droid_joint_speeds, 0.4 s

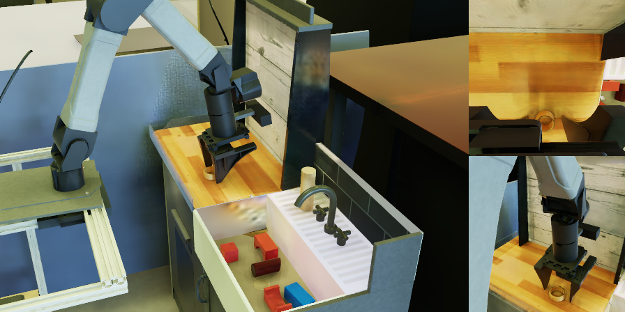R joints 8 113 63 -31 1 8, 318 45 105, 16 -1 -99, -1 -100 0, 72. Camera -40 -1031 761, 31 82 -48, 93 -36 0

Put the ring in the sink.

[0.00, 0.01, 0.01, 0.00, 0.00, 0.00, 0.03]
